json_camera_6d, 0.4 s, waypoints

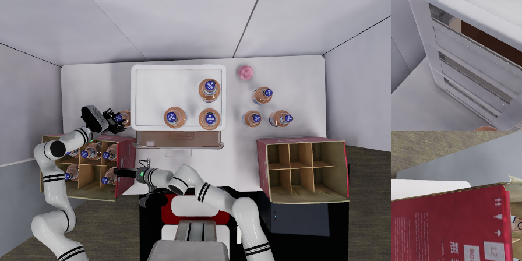R -286 151 1158, -74 -1 67, -67 -2 -74, 22. L -297 -46 1193, 41 -33 85, 64 77 -1, 28. Camera 1400, -3 2 -100
{"right": {"position": [-0.286, 0.151, 1.158], "rotation": [-0.025, 1.000, -0.008, -0.667, -0.023, -0.745], "gripper": 0.022}, "left": {"position": [-0.297, -0.046, 1.193], "rotation": [0.653, -0.546, -0.525, 0.639, 0.770, -0.006], "gripper": 0.028}}

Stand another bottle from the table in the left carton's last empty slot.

{"right": {"position": [-0.286, 0.151, 1.158], "rotation": [-0.025, 1.000, -0.009, -0.667, -0.023, -0.745], "gripper": 0.000}, "left": {"position": [-0.296, -0.048, 1.191], "rotation": [0.650, -0.544, -0.530, 0.640, 0.768, -0.003], "gripper": 0.000}}
